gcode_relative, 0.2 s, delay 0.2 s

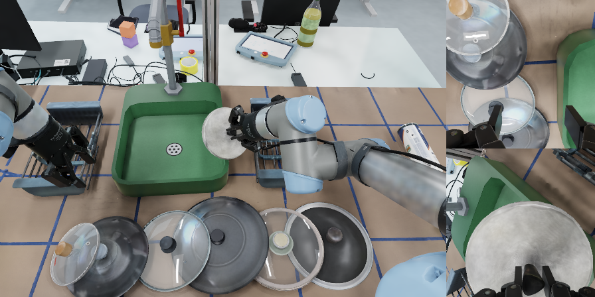R 542 -64 236, 50 42 -76, -58 -48 -65, 23. L 388 303 263, -3 -29 -96, 100 -7 -1, 65. Camera -11 -5 869, 62 -4 -79, -2 -100 3

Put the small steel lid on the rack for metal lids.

T1 G91 G1 X15.1 Y-47.1 Z-16.4 A-6.7 B8.5 C-0.3 S0.0
T2 G91 G1 X-25.8 Y25.6 Z-29.6 A-1.8 B-3.9 C-7.6 S64.9
